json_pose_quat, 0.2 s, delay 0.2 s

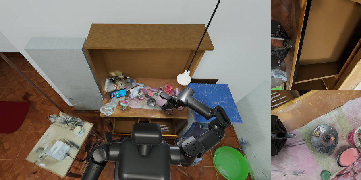R 437 -186 58, 16 27 -95, 85 -53 -1, 12. L 189 147 -72, 49 -50 -71, 0 -82 58, 20. Camera -128 31 1230, 54 3 -84, 3 -100 -2
{"right": {"position": [0.437, -0.186, 0.058], "rotation": [0.081, -0.862, -0.480, -0.139], "gripper": 0.012}, "left": {"position": [0.189, 0.147, -0.072], "rotation": [0.292, 0.922, 0.078, 0.244], "gripper": 0.020}}

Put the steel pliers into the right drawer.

{"right": {"position": [0.376, -0.173, 0.056], "rotation": [0.087, -0.826, -0.541, -0.132], "gripper": 0.000}, "left": {"gripper": 0.006}}
